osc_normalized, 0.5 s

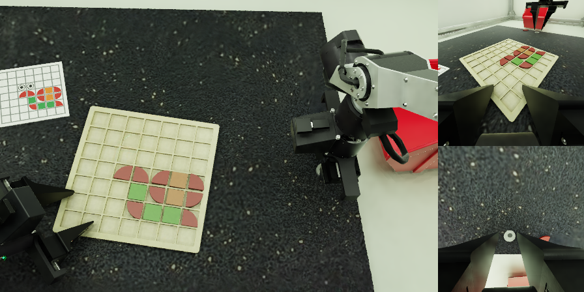R 298 -242 29, -1 0 -100, 100 2 -1, 34. L 239 133 14, 47 -66 -58, -83 -55 -5, 53. Camera 9 3 691, 44 -11 -89, -5 -99 10

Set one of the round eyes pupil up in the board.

[-0.007, 0.001, -0.005, 0.000, 0.000, 0.000, 0.22, 0.001, 0.002, 0.001, 0.000, 0.000, 0.000, -0.19]
